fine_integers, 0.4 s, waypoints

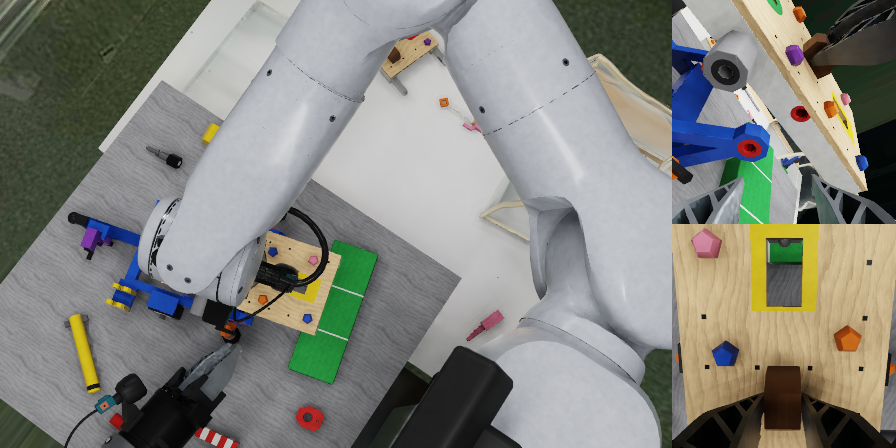R 307 -59 298, 3 -11 -99, -26 96 -11, 16. L 267 34 252, -8 -97 -23, -49 -16 86, 34. Camera 124 22 1240, 13 -19 -97, -83 -56 0
30735,-5921,29828,-4157,30970,-1711,1596,26740,3400,25163,17343,-5168,2911,3405

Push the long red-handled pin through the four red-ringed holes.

30852,-6046,28951,-4145,30977,-1705,0,26730,3412,25151,17352,-5159,2895,3323
